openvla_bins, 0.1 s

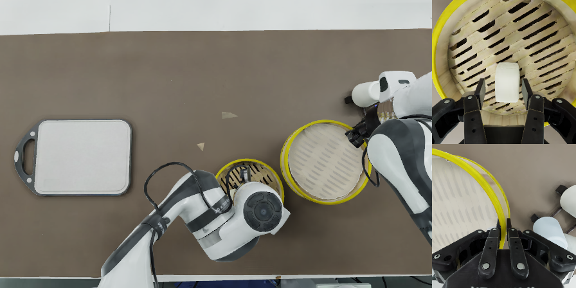R 362 -29 739, -7 20 98, 69 -70 19, 12. L 85 143 817, 1 9 100, 10 99 -9, 52. Camera 896, -2 -10 -99

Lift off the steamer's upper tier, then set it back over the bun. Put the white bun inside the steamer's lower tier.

123 130 129 128 128 128 0 127 127 117 129 136 127 150
